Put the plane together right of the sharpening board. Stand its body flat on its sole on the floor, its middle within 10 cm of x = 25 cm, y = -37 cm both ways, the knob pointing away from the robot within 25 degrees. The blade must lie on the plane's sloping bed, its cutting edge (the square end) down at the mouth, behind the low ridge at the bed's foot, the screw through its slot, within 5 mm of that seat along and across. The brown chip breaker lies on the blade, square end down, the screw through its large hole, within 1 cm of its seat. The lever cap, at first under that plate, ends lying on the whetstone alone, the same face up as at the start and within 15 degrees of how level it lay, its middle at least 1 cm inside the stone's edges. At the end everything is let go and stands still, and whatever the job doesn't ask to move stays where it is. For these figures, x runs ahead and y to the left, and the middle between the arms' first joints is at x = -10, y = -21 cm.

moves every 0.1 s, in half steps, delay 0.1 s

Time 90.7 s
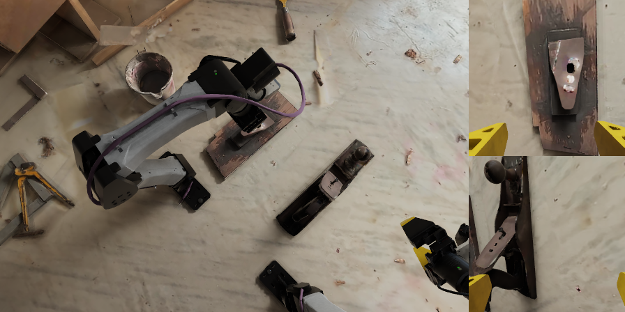C577 R603668239483583553556552436094 L505665318520595525562507422064

L485502487491504505500
L489502488494504503500
L492500491494502503500
L492500491494502503500
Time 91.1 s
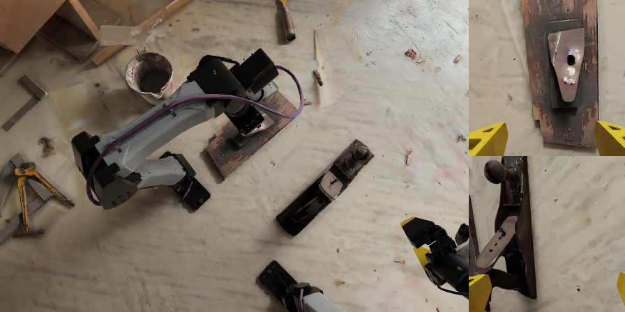C577 R603668239483583553556552436094 L504666317518596523561507421064

L492500491494502503500
L492500491494502503500
L493500493
L493500493
L495500494
L496498496
L496498496
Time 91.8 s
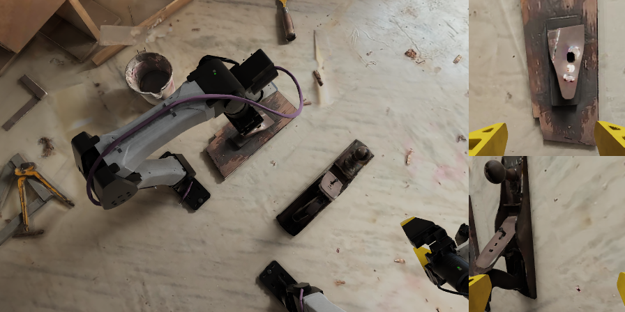C577 R603668239483583553556552436094 L503666317518596522561507421064

L497498497
hold
hold
hold
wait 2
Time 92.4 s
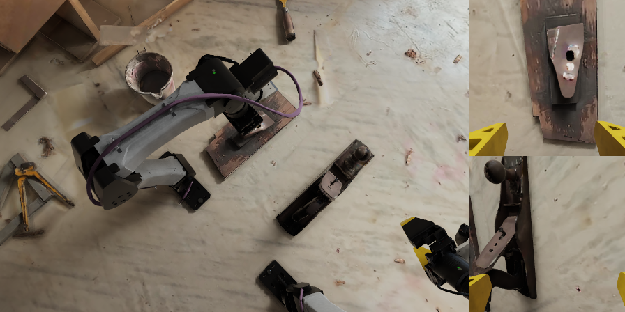C577 R603668239483583553556552436094 L503665316518596521560506421064

hold
hold
hold
hold
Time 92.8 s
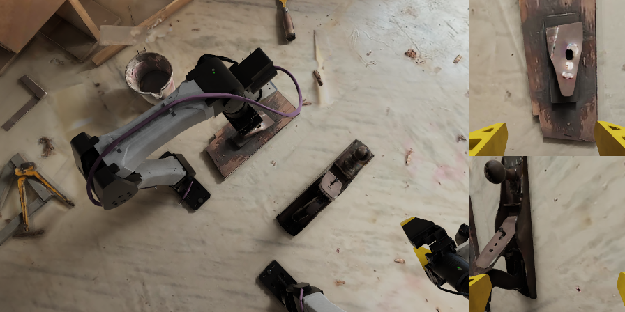C577 R603668239483583553556552436094 L503665316518596521560506420064

hold
hold
hold
hold
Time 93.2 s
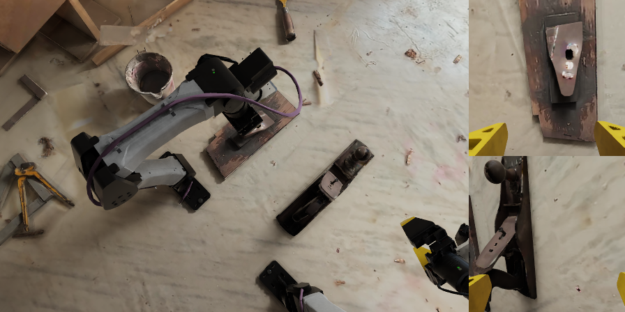C577 R603668239483583553556552436094 L503665316518596521560506420064

done
